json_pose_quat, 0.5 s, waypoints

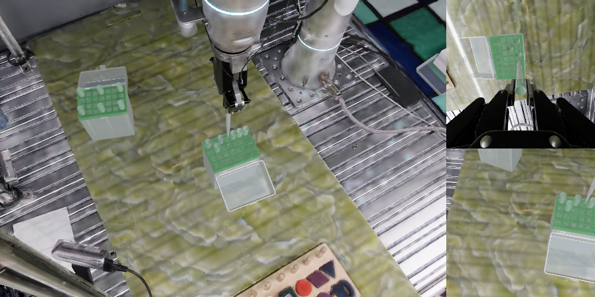R 373 146 284, -1 0 -100, -19 -98 0, 15. Camera 615 528 1008, -23 -37 -90, -88 48 2
{"arm": {"position": [0.373, 0.146, 0.284], "rotation": [0.000, -0.996, 0.094, 0.003], "gripper": 0.015}}

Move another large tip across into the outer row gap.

{"arm": {"position": [0.367, 0.143, 0.212], "rotation": [-0.005, -0.995, 0.098, 0.010], "gripper": 0.000}}
